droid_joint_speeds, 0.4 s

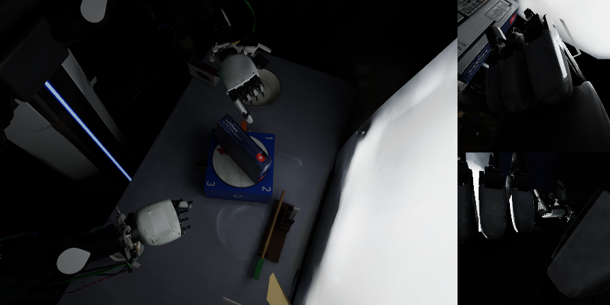R joints -23 -29 42 -60 22 7, 338 -140 189, -41 62 -67, -79 -61 -8, 94, tips 39 132 73, 43 8 80, 26 77 10, 41 75 -2, 54 74 -18. L joints 40 -24 42 22 -47 56, 401 208 232, 5 -48 -88, 61 -68 41, 73, tips 36 -118 78, 37 -20 82, 23 -72 14, 36 -75 1, 53 -72 -12. Camera 560 -223 948, -18 37 -91, 90 44 0

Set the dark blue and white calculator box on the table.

[0.00, 0.00, 0.00, 0.00, 0.00, 0.00, 0.00, 0.000, 0.000, 0.000, 0.000, 0.000, 0.000, 0.000, 0.000, 0.000, 0.000, 0.000, 0.000, 0.000, 0.000, 0.000, -0.34, -0.25, 0.45, 0.94, -0.33, -0.54, 0.26, 0.000, 0.000, 0.000, 0.000, 0.000, 0.000, 0.000, 0.000, 0.000, 0.000, 0.000, 0.000, 0.000, 0.000, 0.000]
